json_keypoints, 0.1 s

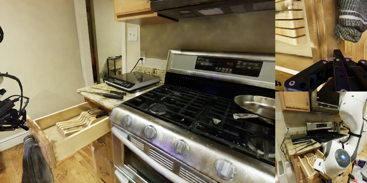R 336 288 -78, 46 -19 -87, -79 37 -49, 0. Camera 33 -414 320, 87 35 -34, 38 -93 2
{"arm": {"points": [280.9, 310.6, 26.3, 343.8, 284.1, -73.0, 327.9, 291.6, -83.0]}}

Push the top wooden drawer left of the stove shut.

{"arm": {"points": [331.4, 294.6, 19.8, 402.5, 261.7, -71.6, 387.4, 268.8, -83.6]}}
